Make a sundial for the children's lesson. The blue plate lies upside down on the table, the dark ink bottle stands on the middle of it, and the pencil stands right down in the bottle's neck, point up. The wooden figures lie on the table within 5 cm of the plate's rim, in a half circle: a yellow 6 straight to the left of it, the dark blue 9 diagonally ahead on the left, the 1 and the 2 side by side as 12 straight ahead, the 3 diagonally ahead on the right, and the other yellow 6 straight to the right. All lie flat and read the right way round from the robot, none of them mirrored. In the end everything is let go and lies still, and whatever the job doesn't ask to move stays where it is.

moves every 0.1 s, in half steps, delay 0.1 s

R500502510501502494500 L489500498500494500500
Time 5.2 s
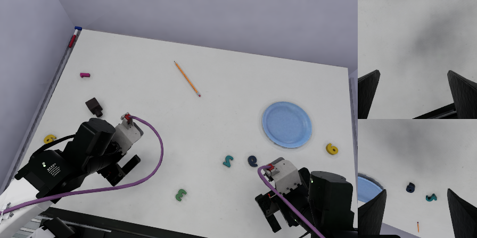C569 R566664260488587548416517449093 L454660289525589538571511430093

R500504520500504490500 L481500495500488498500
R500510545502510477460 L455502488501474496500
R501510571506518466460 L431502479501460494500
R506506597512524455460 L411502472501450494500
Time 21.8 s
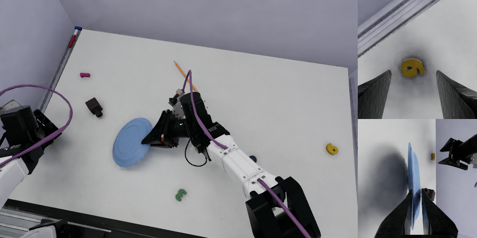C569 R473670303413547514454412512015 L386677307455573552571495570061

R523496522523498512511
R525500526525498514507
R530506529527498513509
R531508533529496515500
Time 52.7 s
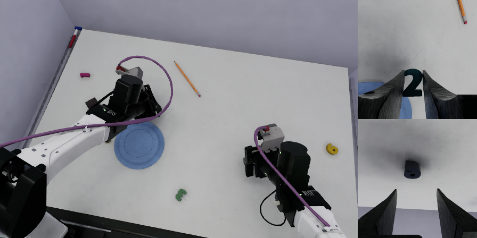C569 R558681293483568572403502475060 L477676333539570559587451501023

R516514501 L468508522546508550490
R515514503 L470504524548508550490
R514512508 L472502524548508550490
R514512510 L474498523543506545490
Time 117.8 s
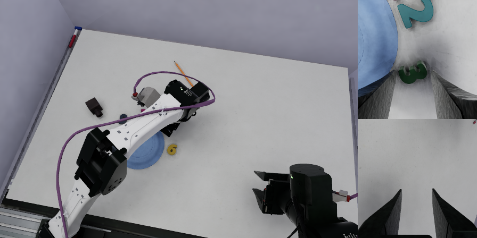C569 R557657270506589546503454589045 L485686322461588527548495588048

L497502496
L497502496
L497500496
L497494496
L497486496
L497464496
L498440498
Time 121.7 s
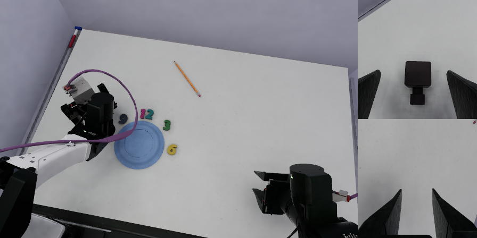C569 R557657270506589546503454589045 L422673334447538576581497558090

L507526515506506497500
L507534513506506497500
L507536513506506497500
L507534515507506497500
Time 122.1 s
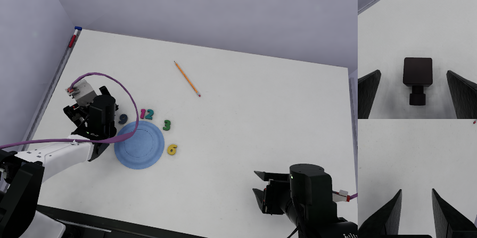C569 R557657270506589546503454589045 L422678334448539576582498558090

L507528515507506497500
L507520517509506496500
L507516517509506496500
L507516517509506496500
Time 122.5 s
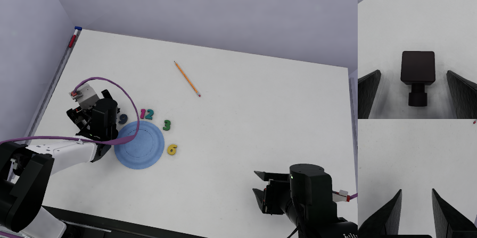C569 R557657270506589546503454589045 L422683334448539576582498557090

L507518515507504497500
L505514513506504497500
L505510513506504497500
L505504513507504497500
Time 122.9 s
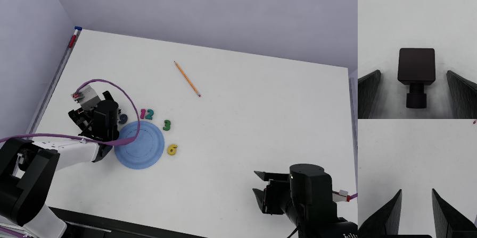C569 R557657270506589546503454589045 L422685334448539576582498557090

L507502513507504497500
L505504513507504497500
L504502511506504497500
L504504511506504497500
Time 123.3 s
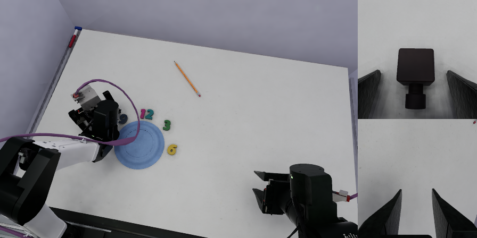C569 R557657270506589546503454589045 L422685334448538576582498557090

L504502509506504497500
L503502507504504497500
L503500504
hold
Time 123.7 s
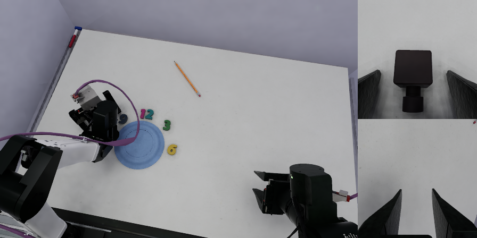C569 R557657270506589546503454589045 L422686335449537578582495556090

hold
hold
hold
L500500500500500500460
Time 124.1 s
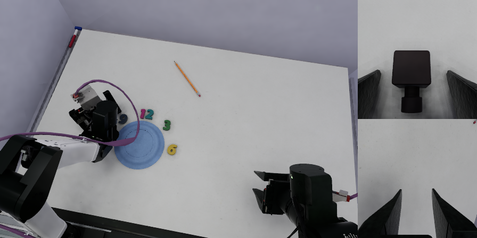C569 R557657270506589546503454589045 L423686336450537578583495556090

L500500500500500500460
L500500500500500500460
L500500500500500500460
L500500498500500500460
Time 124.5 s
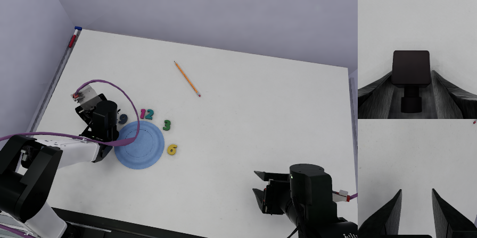C569 R557657270506589546503454589045 L423686336450537578583495555043

L500500498500500500463
L500500500500500500463
L500500500500500500463
R498502509502496498500 L500488500
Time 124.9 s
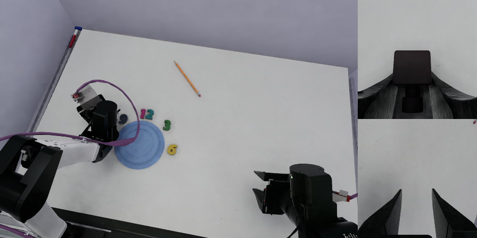C569 R557657270506589546503454589045 L423686336450537578583495555038

R493504518503490493500 L500478500
R485510541510480486485 L502454498
R478512565515468481485 L504428497498500498490
R469510585524460475490 L513422491491500494490
R467508596527454472500 L523416494489498486490
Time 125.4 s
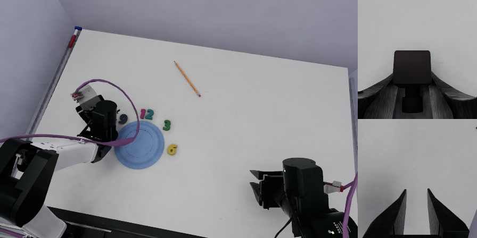C569 R555660274507589546493454589031 L422684334450541577583499555038

R467502604533452469500 L541432488483498477490
R468498608535450469500 L546458475472498471490
R466492612537450469500 L555480457463498466490
R465486617537450469500 L561488448457498465490
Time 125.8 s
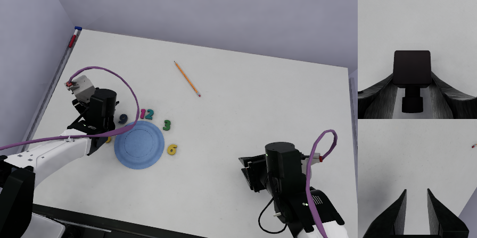C569 R550666285506584553468451581031 L425677334454552572583497556038

R462480621539450470500 L563486443454498464490
R460478622541448470500 L564480441454498464490
R460480620541448470500 L564482439454496462490
R459480618539448470500 L563490437452496464490
